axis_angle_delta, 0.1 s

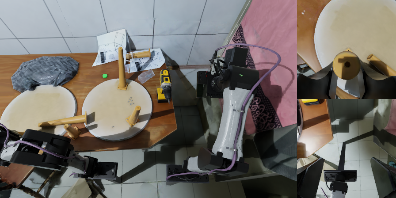R 275 -276 322, 50 1 -86, 0 -100 -1, 87. L 127 633 138, 65 63 -42, 74 -65 18, 32. Camera -96 -26 891, 51 1 -86, 4 -100 1

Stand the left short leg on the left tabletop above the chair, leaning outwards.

right position: 0.0 0.0 0.0
left position: -0.1 0.2 -1.0; rotation: 0.79 -0.11 -0.61 0.8; gripper: 0.0
